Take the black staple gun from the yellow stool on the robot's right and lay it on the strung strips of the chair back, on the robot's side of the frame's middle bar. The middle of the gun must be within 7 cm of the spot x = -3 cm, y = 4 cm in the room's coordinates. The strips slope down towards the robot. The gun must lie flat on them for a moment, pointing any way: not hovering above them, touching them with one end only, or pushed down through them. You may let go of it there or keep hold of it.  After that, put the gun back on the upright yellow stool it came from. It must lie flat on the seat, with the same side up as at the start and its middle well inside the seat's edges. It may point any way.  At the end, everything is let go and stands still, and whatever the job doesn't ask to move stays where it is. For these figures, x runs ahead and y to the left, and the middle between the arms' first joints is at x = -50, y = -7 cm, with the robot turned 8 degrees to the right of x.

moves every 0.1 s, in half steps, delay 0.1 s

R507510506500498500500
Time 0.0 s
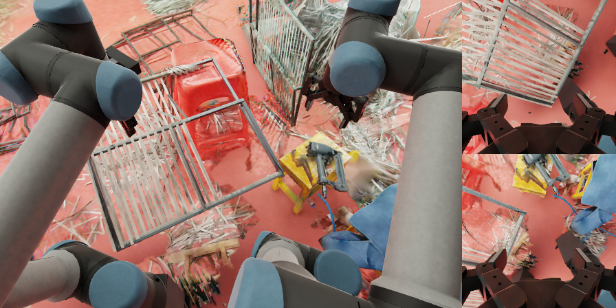C555 R559632368499600502577502436085 L431633363500600500578500437085

R511522513500494500500
R523544524500488500500
R530560532498484500500
R543584545498480500500
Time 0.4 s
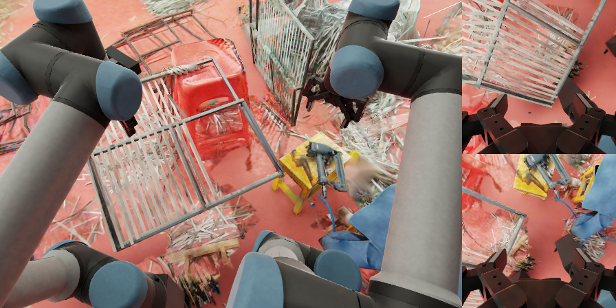C555 R561636371500600502580502440085 L431633363500600500578500437085

R549598553498476500500
R556612558498474501500
R558614559498472501500
R558616559498472501500
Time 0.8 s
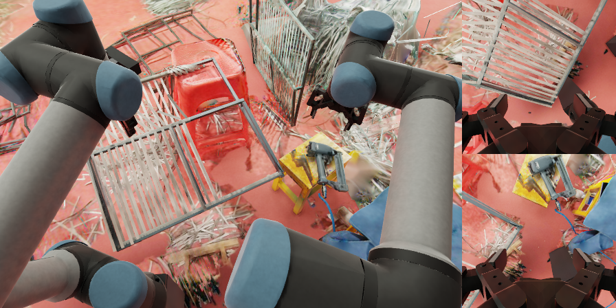C555 R570653381500600502588501452085 L431633363500600500578500437085

R558616559498472500500
R558616559496472499500
R558616559496472499500
R557618556498470501500
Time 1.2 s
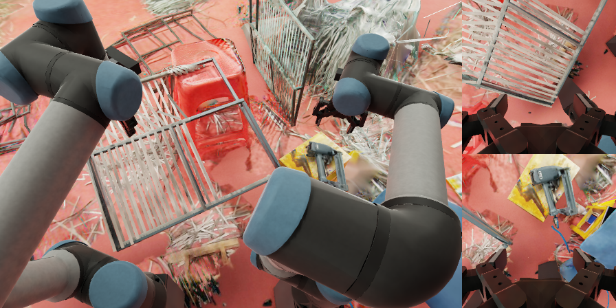C555 R581672393500600501595500469085 L431633363500600500578500437085

R555620556498472501500
R550624549498470501500
R545628545496472499500
R537634535498476500500
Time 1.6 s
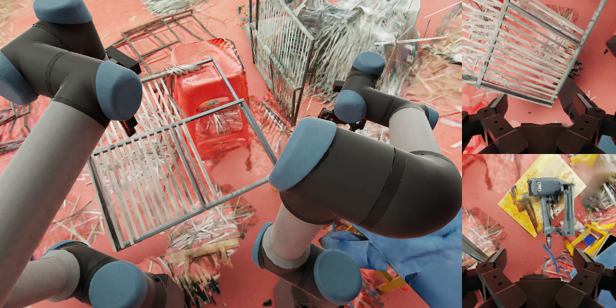C555 R591693403500600501599500486085 L431633363500600500578500437085

R532636532498482500500
R524636520498490501500
R519636515498494501500
R511620507
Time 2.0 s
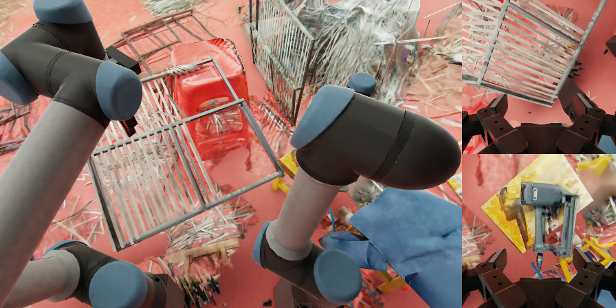C555 R597716410501600501600499497085 L431633363500600500578500437085

R504604501
R499574496
R497558493
R497532493
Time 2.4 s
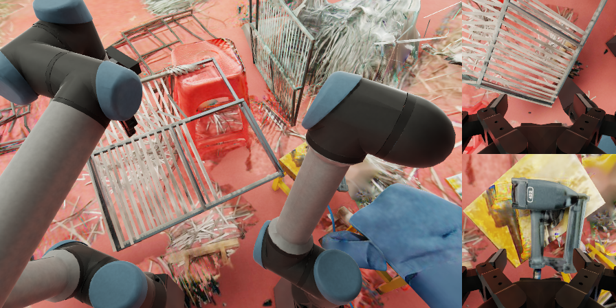C555 R598732411501600501600499498085 L431633363500600500578500437085

R497518493
R497506493
R497506493
R497506493
R497504495
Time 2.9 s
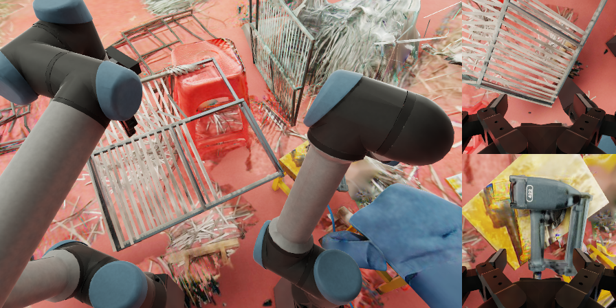C555 R598735411500600501600500498085 L431633363500600500578500437085

R499502498
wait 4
R500514500500500500493
R498526500500500500493
R498552501500500500479
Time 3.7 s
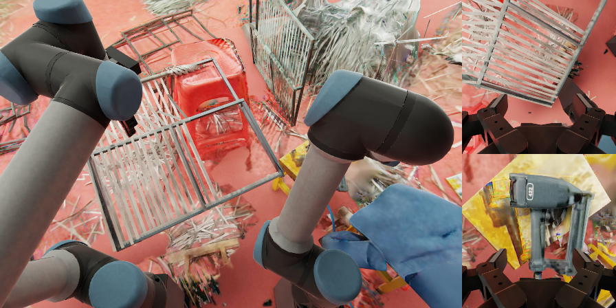C555 R598736410500600500600500498081 L431633363500600500578500437085

R497566503500500500485
R497578503500500500476
R498576501500500500489
R498562501500500500488
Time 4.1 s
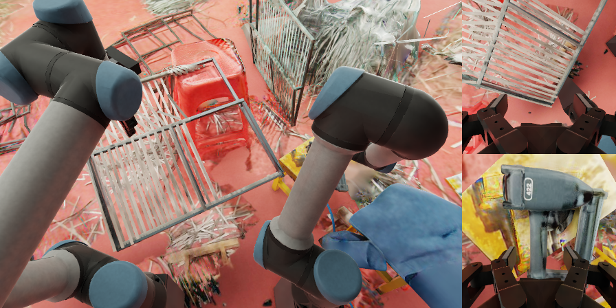C555 R598748411500600500600500498057 L431633363500600500578500437085

R500546502
R500532502500500500491
R500528502500500500494
R501522506500500500489
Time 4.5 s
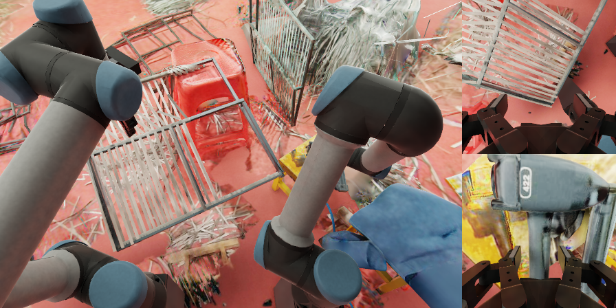C555 R597756410500600499600500498046 L431633363500600500578500437085

R502514509500500500495
R502506517502500499495
R501500521
R502498517
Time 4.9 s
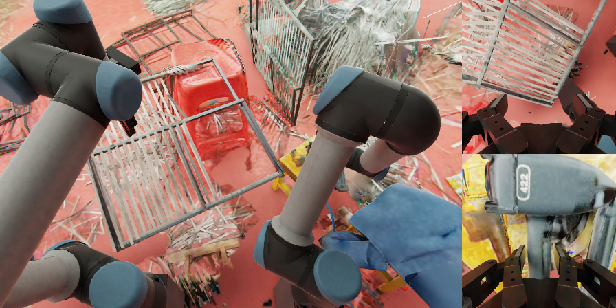C555 R597759411500600499600500498038 L431633363500600500578500437085

R502498511
R501498504500500500462
R501498504500500500462
R501496504500500500464
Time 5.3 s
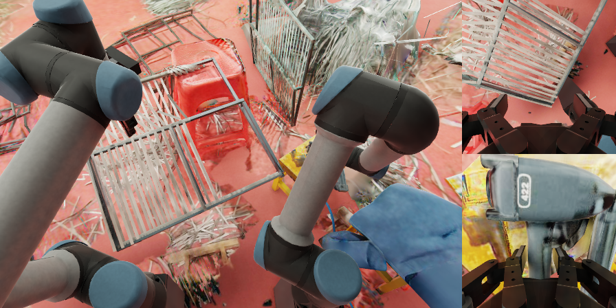C555 R597759412500600500600500498033 L431633363500600500578500437085

R501494504500500500470
R501492504500500500470
R501492504502500499470
R503482505
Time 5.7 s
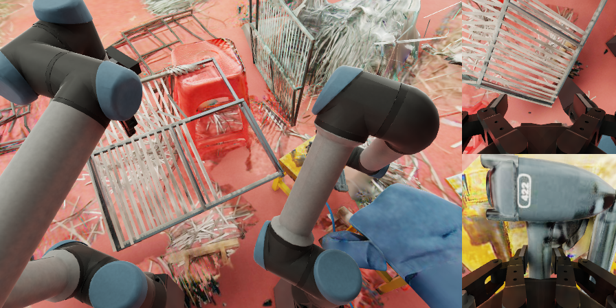C555 R597759412499600499600501498030 L431633363500600500578500437085

R503474507
R503456507
R503448507
R504440507
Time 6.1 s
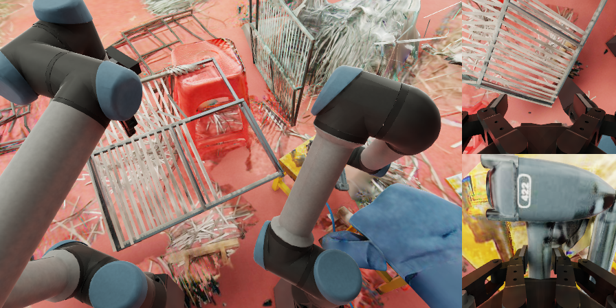C555 R597755412500600499600500498030 L431633363500600500578500437085

R503440507
R504448507
R504456507
R504474507
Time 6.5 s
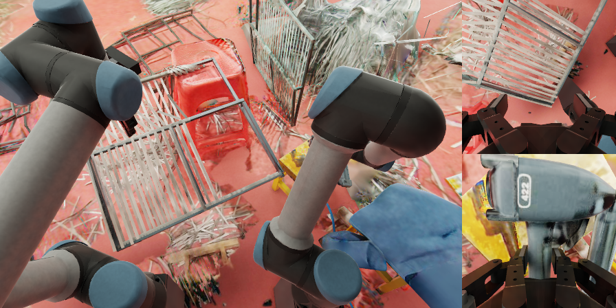C555 R597747412499600499600500498030 L431633363500600500578500437085

R504482507
R504490507
R504490507
R504490507
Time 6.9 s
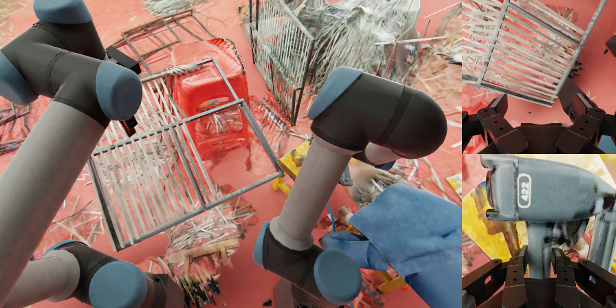C555 R597745412500600499600500498030 L431633363500600500578500437085

R504492507
R503496505
R501498502
hold
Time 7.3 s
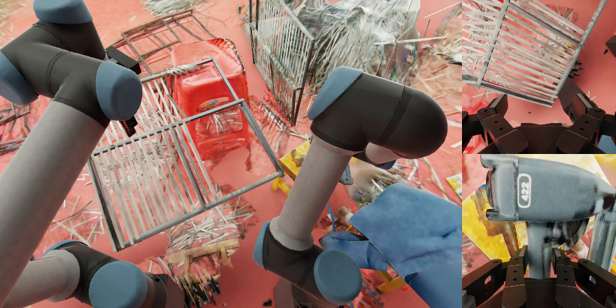C555 R598744413500600500600500498030 L431633363500600500578500437085

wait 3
R496486499500498500490
R490472498
R481444495501494502490
R474428496503492503490
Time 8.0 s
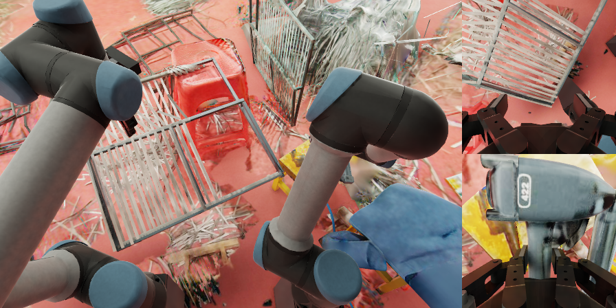C555 R597741413500600501600500499030 L431633363500600500578500437085

R459400492507488504490
R447386490508486502490
R426380485510484502490
R417384485509482504490
